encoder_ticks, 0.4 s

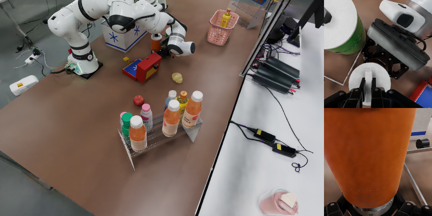R joints 5 61 33 -90 10 100 -140, 326 -129 14, -83 14 -54, 17 98 -1, 78. L joints -77 43 9 -74 8 114 -100, 324 -131 172, 21 13 -97, 49 -87 -1, 13. Camera 867 -1152 877, -24 54 -81, 88 47 5
2100,2737,2424,1020,2161,3187,456,78,1176,2537,2156,1208,2144,3349,906,13

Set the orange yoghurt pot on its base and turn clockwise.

2100,2739,2423,1018,2160,3190,454,38,1177,2540,2157,1190,2146,3372,904,0
